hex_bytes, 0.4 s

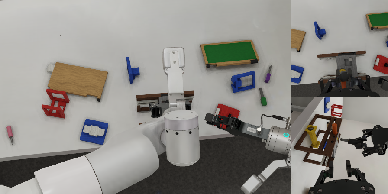R 163 937 332, -91 20 38, -25 -96 -9, 27. L 55 893 356, -4 82 58, 100 -1 8, 17. Camera 1060, 0 92 39, 100 0 0

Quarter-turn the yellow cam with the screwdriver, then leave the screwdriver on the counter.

7D180481390388EB659BF80E7FC7F780780D807FFF
